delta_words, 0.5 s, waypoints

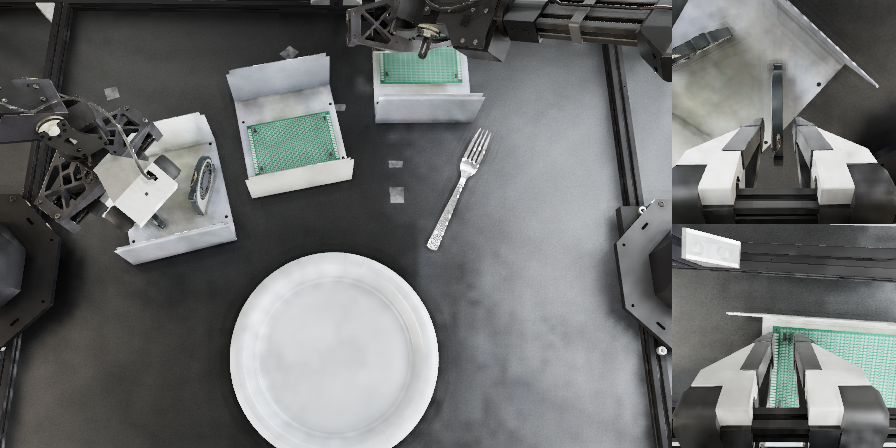R 84 766 516, -16 89 43, 99 13 8, 14. L -253 725 251, 7 100 -6, -59 0 -81, 22. Camera 788, 1 96 29, 100 -1 0

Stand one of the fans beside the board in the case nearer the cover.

R left 1 up 6 near 1 tipaway 0 close 1 L up 7 tipaway 0 close 22
